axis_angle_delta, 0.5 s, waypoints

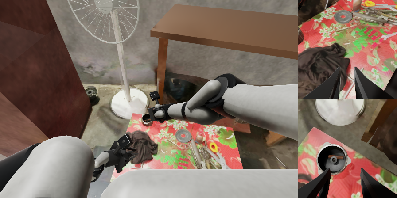R 583 32 118, 59 22 -77, 35 -94 0, 42. L 331 126 160, 41 -73 -55, -87 -50 1, 19. Base. Camera 64 62 773, 69 0 -72, 0 -100 0

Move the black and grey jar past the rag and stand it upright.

right position: -0.3 -0.1 -0.3; rotation: -0.24 0.85 0.47 0.3; gripper: 4.3
left position: -0.1 0.1 -0.4; rotation: 0.65 0.72 0.24 0.1; gripper: 1.9
base: 0.0 0.0 0.0
